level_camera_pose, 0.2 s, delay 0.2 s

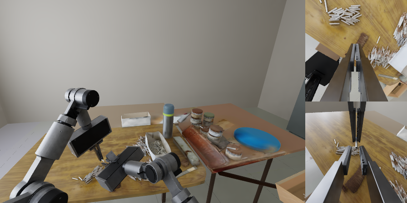R -194 452 491, -64 46 61, 59 -22 78, 15. L -224 448 515, 12 98 17, 59 -21 78, 3. Base. Camera 581, 0 34 94, 100 -1 0
R452613373436546561559478578015 L444612379512598517559479578003 B500500500

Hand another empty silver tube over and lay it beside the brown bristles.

R450613374436546562559478578014 L444612379512598517559479578000
